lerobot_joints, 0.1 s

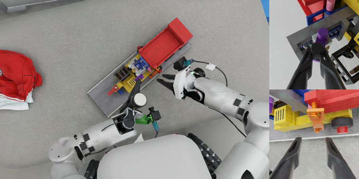R joints -56 -56 82 -4 96 -4 9, 302 -116 104, 49 61 -62, 42 -79 -45, 26. L joints -52 20 -82 -7 38 -21 48, 294 -33 134, 80 -45 -39, -21 41 -89, 10. Camera 204 9 1023, 9 -3 -100, -22 -97 1
{"right_j1.pos": -55.9, "right_j2.pos": -55.8, "right_j3.pos": 82.5, "right_j4.pos": -4.1, "right_j5.pos": 96.2, "right_j6.pos": -3.6, "right_j7.pos": 9.1, "right_grip.pos": 64, "left_j1.pos": -51.8, "left_j2.pos": 20.5, "left_j3.pos": -81.8, "left_j4.pos": -7.1, "left_j5.pos": 38.3, "left_j6.pos": -20.7, "left_j7.pos": 47.6, "left_grip.pos": 24}

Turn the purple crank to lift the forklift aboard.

{"right_j1.pos": -55.9, "right_j2.pos": -55.8, "right_j3.pos": 82.5, "right_j4.pos": -4.1, "right_j5.pos": 96.2, "right_j6.pos": -3.6, "right_j7.pos": 9.1, "right_grip.pos": 67, "left_j1.pos": -51.6, "left_j2.pos": 20.7, "left_j3.pos": -82.0, "left_j4.pos": -6.7, "left_j5.pos": 38.8, "left_j6.pos": -20.0, "left_j7.pos": 47.3, "left_grip.pos": 0}
